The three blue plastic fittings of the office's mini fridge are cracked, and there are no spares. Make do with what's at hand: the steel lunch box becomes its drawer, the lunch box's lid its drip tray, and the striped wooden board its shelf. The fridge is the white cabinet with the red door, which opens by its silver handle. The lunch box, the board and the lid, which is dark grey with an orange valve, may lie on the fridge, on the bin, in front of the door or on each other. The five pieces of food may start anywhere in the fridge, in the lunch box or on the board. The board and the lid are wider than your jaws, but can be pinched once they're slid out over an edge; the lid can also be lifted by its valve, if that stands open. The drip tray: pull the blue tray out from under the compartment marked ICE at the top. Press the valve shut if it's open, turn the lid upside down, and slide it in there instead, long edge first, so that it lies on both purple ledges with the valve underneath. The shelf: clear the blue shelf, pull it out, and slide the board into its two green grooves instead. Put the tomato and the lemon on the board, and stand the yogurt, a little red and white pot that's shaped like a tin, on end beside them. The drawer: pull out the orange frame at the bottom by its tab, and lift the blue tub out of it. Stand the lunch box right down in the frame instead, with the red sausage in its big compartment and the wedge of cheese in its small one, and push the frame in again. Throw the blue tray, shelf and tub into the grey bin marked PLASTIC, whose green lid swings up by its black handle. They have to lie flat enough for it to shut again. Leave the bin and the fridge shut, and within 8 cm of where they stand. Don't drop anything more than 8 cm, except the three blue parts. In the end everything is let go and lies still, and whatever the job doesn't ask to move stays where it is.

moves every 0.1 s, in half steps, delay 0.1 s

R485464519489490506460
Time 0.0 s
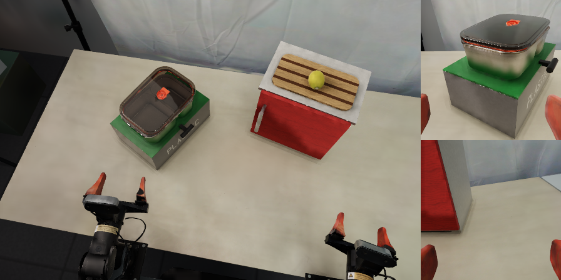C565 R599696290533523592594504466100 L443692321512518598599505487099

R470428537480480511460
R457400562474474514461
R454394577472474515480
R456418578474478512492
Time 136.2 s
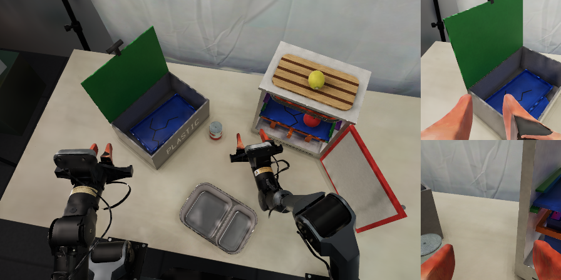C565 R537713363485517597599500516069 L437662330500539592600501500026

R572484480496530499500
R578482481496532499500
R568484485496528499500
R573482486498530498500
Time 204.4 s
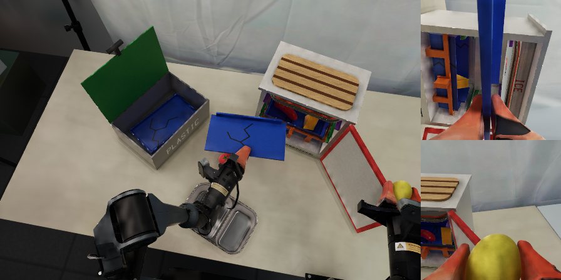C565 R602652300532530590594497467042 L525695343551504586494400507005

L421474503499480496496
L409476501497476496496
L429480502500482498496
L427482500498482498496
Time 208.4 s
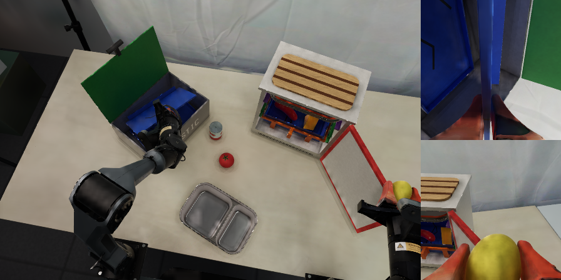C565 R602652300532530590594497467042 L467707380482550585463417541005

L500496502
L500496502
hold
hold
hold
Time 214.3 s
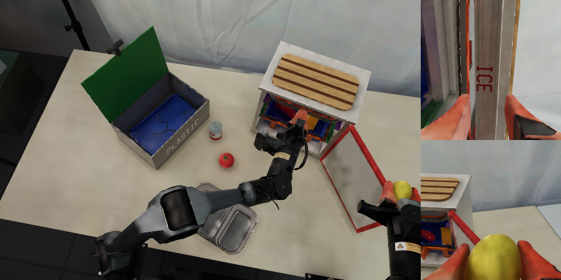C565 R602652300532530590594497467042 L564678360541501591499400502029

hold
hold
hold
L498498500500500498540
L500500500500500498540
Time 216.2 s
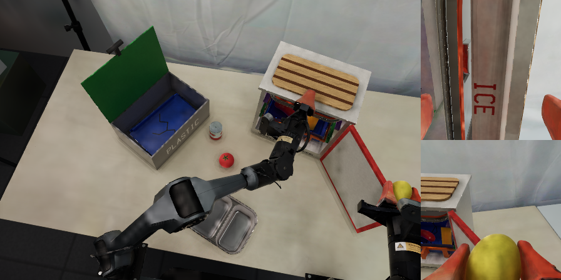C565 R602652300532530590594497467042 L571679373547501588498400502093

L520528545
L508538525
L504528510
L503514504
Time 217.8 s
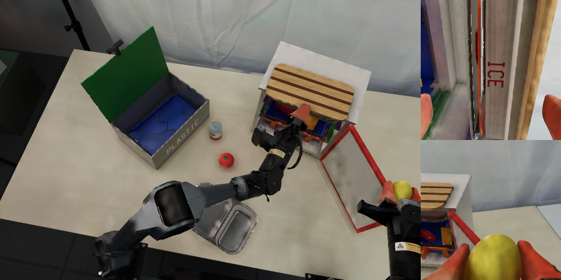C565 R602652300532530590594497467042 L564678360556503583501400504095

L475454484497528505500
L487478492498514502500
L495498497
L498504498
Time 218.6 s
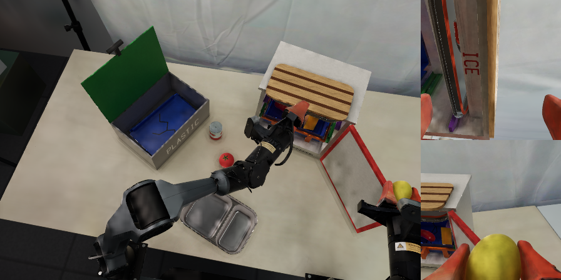C565 R602652300532530590594497467042 L561673358565506576503400505095

hold
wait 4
L500500500500500500460
L500500500500500500460
L500500500500500500460
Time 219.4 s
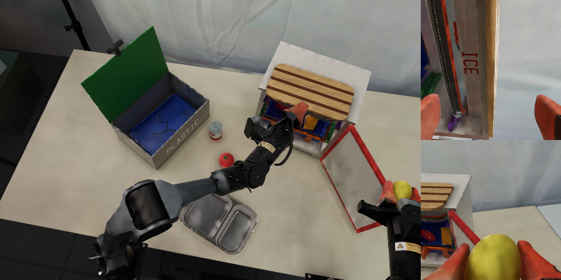C565 R602652300532530590594497467042 L561672357565505576503400505061

L500500500500500500460
L498500500500500500471
L500500500500500500488
hold
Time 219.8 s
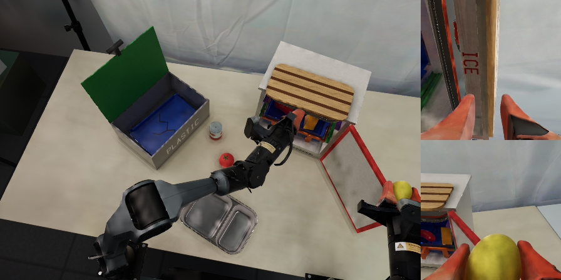C565 R602652300532530590594497467042 L561672357565506576502400505020

hold
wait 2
L510498513502496498500
L518496521504494497500
L521496527505492495500
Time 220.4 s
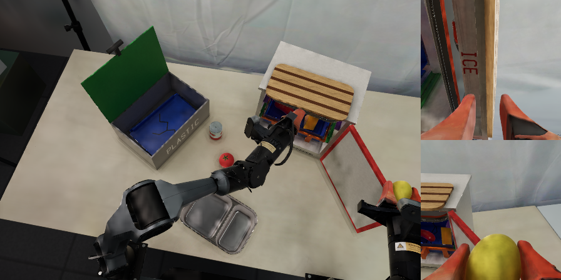C565 R602652300532530590594497467042 L562672358565504576502400504020

L516500526503490495500
L512502524503492495500
L510500523504494497500
L509500521506496497500
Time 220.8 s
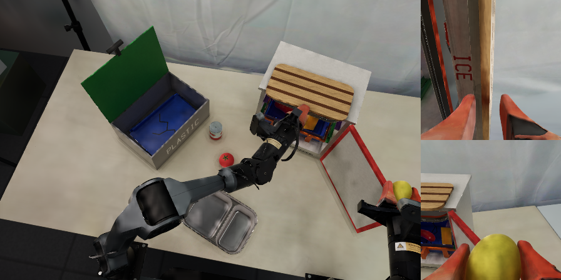C565 R602652300532530590594497467042 L565672361563502578500400503020

L509500521506496497500
L508498523507496495500
L505498519505496495500
L500498514
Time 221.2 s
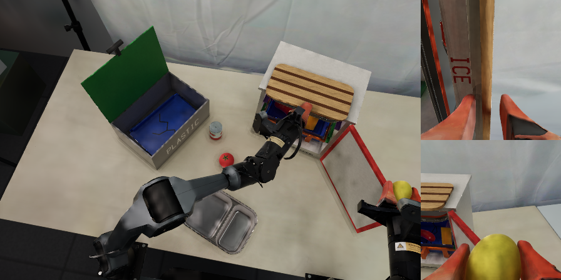C565 R602652300532530590594497467042 L567672363562499578498400500020

L498498511
L497496509
L497498509
L497498509
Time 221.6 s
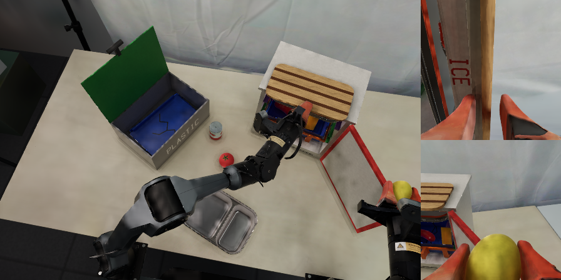C565 R602652300532530590594497467042 L567672364562499578498400500020

L497498507
L499498504
hold
hold
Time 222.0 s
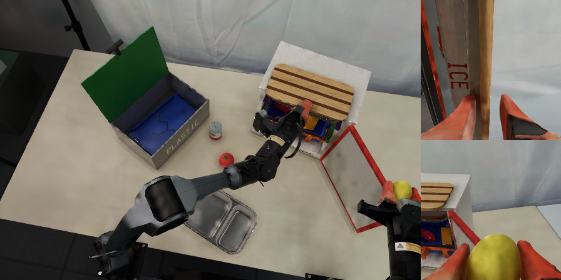C565 R602652300532530590594497467042 L567672364561498579497400500020

L500500502500500500479
L500500502500500500479
L498496502500500500492
L496498501500500500494
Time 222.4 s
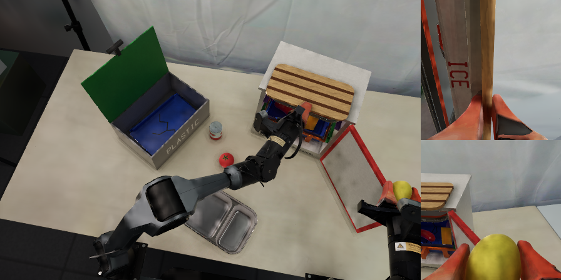C565 R602652300532530590594497467042 L567672364561498579498400499007

L496498499500500500494
L496498501500500500494
L484492474
L473484446
L466478431
L466480416
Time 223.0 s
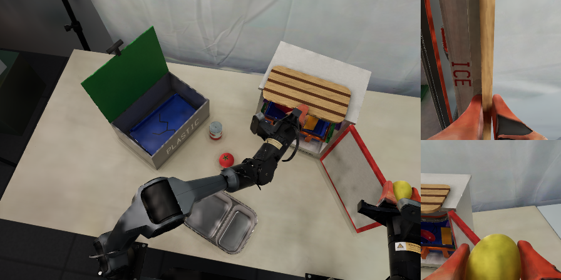C565 R602652300532530590594497467042 L564672359561499579499400499007

L463482413
L460484415
L458492418
L458498418499498496494
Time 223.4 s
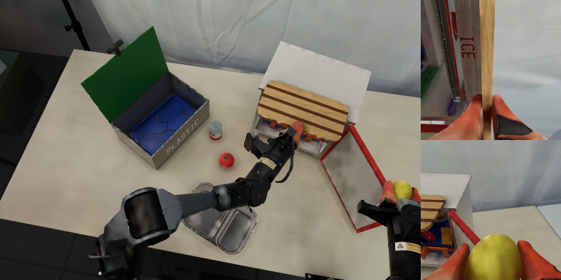C565 R602652300532530590594497467042 L559672346562499579500400499007

L461502423
L473528448498496498494
L485556470
L493574485496496501494
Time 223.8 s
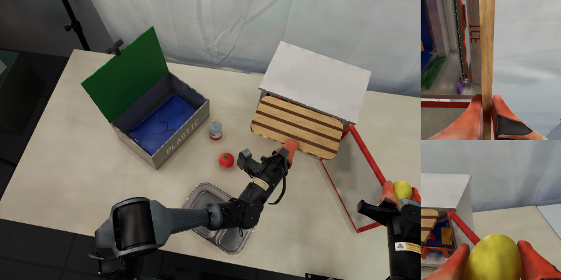C565 R602652300532530590594497467042 L555676336561499579499400500007

L496586488
L498586488498500500494
L499582484500504500494
L499578484500504500494
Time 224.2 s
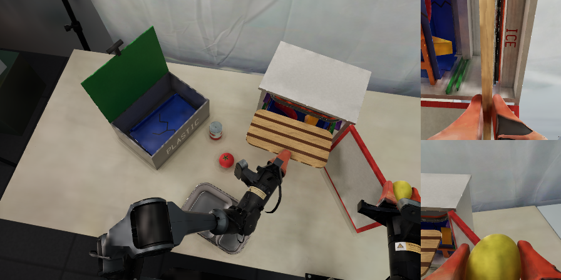C565 R602652300532530590594497467042 L554692336559503580500400503007

L497570484500504500494
L498560486500504498494
L496548488
L498526490
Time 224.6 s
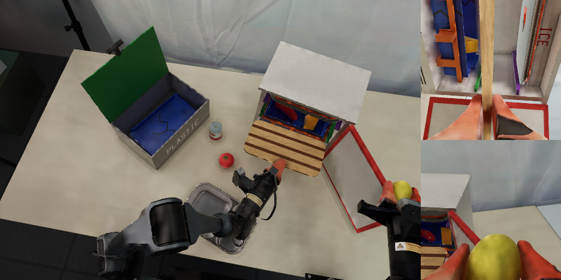C565 R602652300532530590594497467042 L554704335561504579501400505007

L502508502
L506498511
L509494515
L509492519
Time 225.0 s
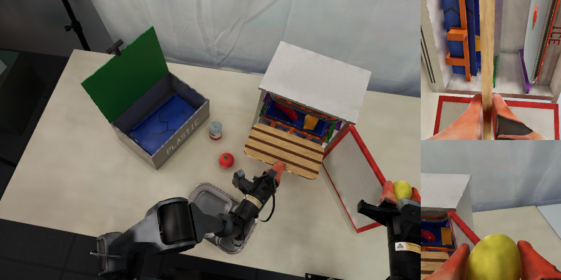C565 R602652300532530590594497467042 L554706336561504579501400505007

L509492517502502500494
L509494515
L510496514
L510496513
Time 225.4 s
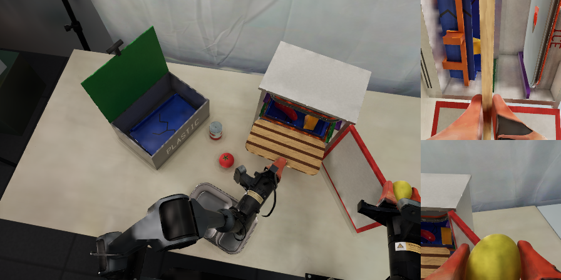C565 R602652300532530590594497467042 L556706339562504579501400504007

L507496507
L503494504
L502492500
L502492500
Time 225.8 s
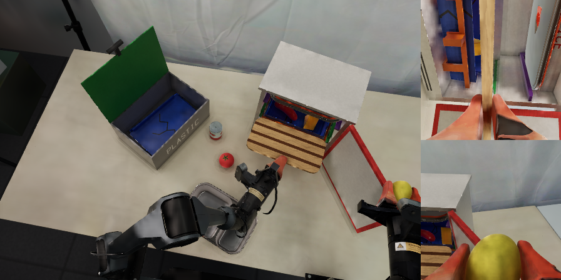C565 R602652300532530590594497467042 L556707340562504579501400504007

L502492498
L502492498
L502492498
L502492498
L500492498
L500494498
L500494498
L500494498
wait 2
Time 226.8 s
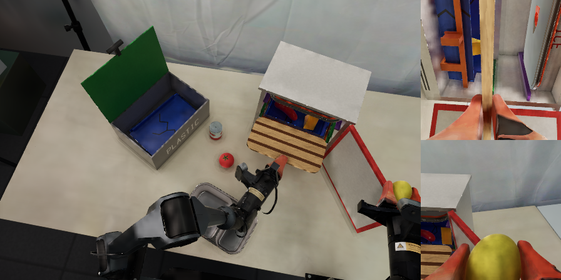C565 R602652300532530590594497467042 L556706340562503578500400504007

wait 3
L500502502
L502500502500504502494
L506500509
L507502515
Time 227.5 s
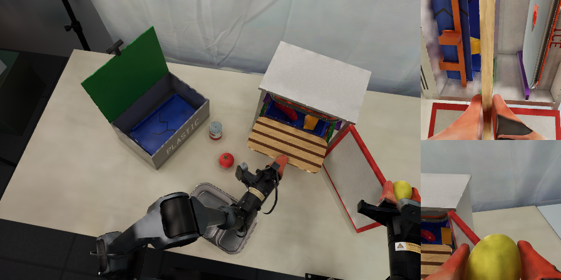C565 R602652300532530590594497467042 L557706340563503577501400503007

L508506521
L510508525
L512512524
L510518523
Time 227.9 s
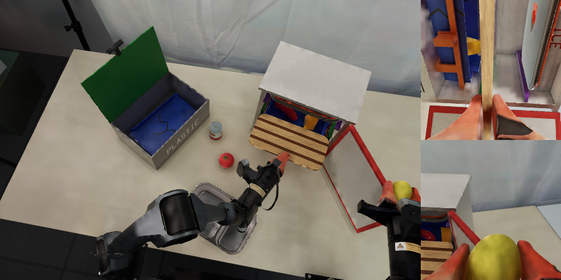C565 R602652300532530590594497467042 L558705343564503577501400503007

L509518521
L509516521
L509514519
L507510519
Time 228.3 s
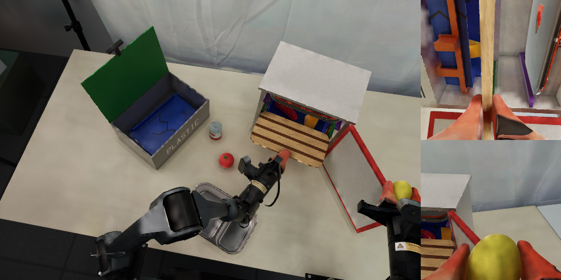C565 R602652300532530590594497467042 L560707345564503577501400503007

L507510519500498498494
L507508517
L504508513
L502508510
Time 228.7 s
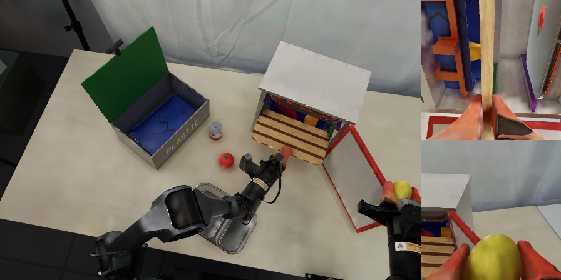C565 R602652300532530590594497467042 L560707347563503577501400502007

L501506508
L501506506
L501506506
L501506506
L501506504
L500504502
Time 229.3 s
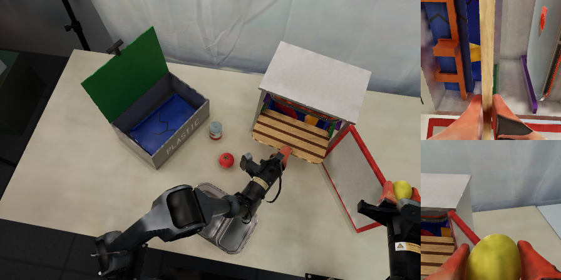C565 R602652300532530590594497467042 L561708348563502578501400503007

hold
hold
hold
L510502523
L520502545502502500494
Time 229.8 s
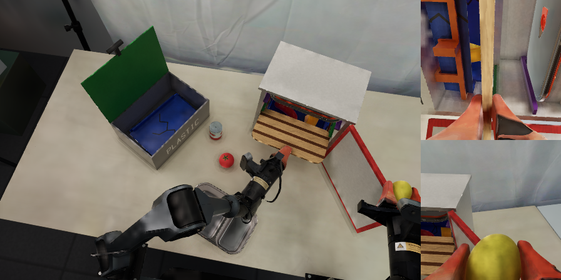C565 R602652300532530590594497467042 L561708349563502578500400503007

L525502563504502499494
L527500568
L528500562504502499494
L523498555
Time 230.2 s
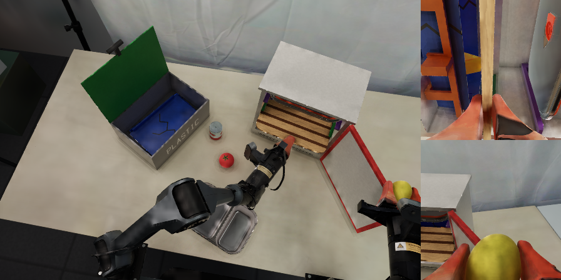C565 R602652300532530590594497467042 L566708360564500577499400501007

L519498543
L512498526
L511498520
L511498518
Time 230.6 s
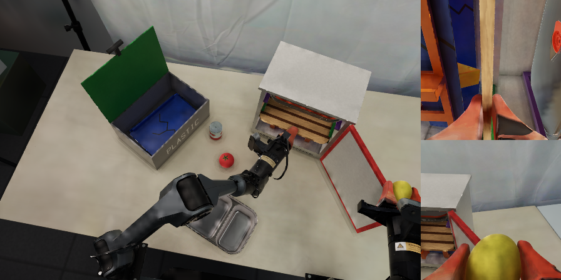C565 R602652300532530590594497467042 L568708365564499577499400500007

L509498521502500500494
L509498519
L509498517
L509496515
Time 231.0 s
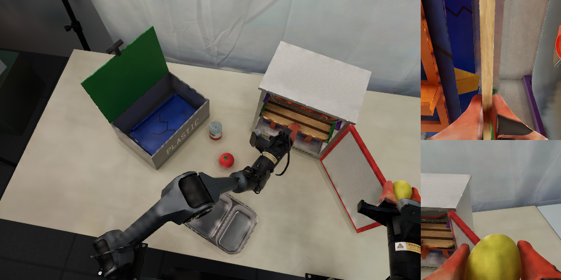C565 R602652300532530590594497467042 L570708369564498577498400499007

L509496515
L506498511
L505498507
L503498504
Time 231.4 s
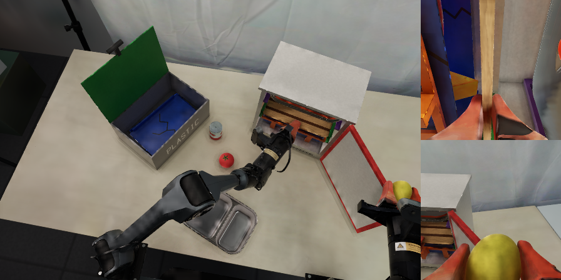C565 R602652300532530590594497467042 L571708371564498577498400500007

hold
hold
hold
L500498500502500502528
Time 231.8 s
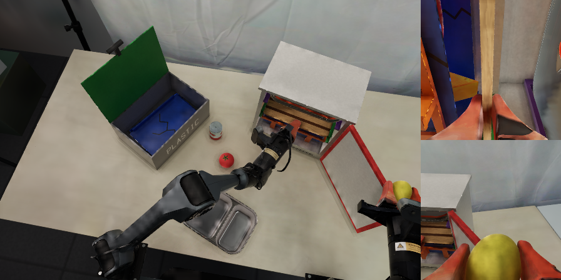C565 R602652300532530590594497467042 L571708371564499577498400499007

L500498498502500502528
L500498498500500500520
hold
hold
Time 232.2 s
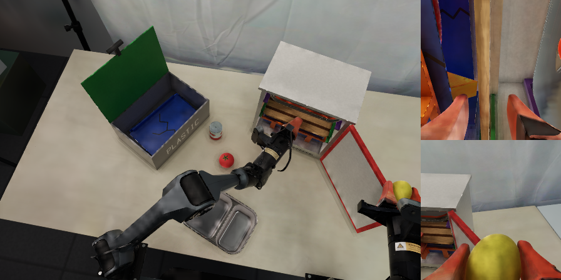C565 R602652300532530590594497467042 L571708371564498577499400499033

hold
hold
R487498522505492503500 L487504472
R473496545509482505500 L474506443
R464496563511476508500 L467508424500500502500
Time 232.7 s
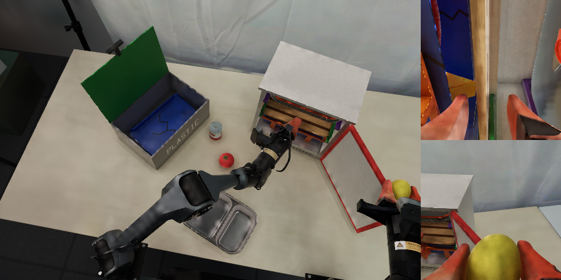C565 R600651303529528591596498471042 L569708369563498577500400498033

R471498547509482507500 L478506439
R468500552510482509500 L465490469501500508500
R461502559512480510500 L448474494503502516500
R453504571514478512500 L432464507506502521500
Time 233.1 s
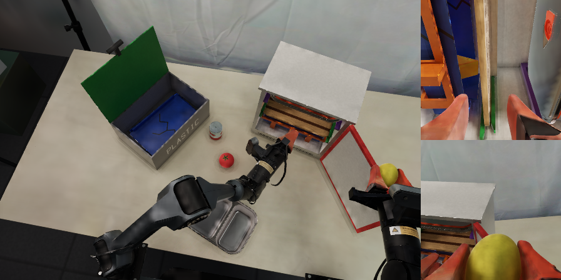C565 R595651313516524596598504482042 L564706360565499576503400497033

R451510573514480514500 L425464512507504527500
R453514573512484514500 L425472510507504531500
R455518570510488514500 L423476511507506533500
R471514547508494509500 L448490506504504526500
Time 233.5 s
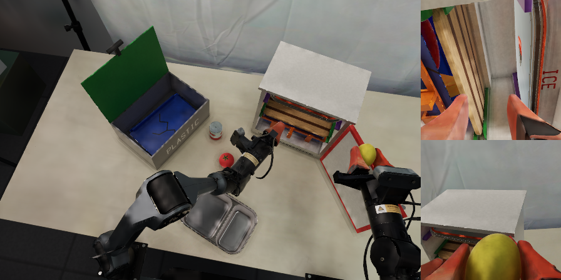C565 R587654325504519598599512494042 L551697363566504575516402491033

R466518542508494509500 L445496501504504526500
R457524546508492511500 L435498497505504530500
R446528552509492515500 L422496493506506534500
R463518534506496511500 L443498497504504526500
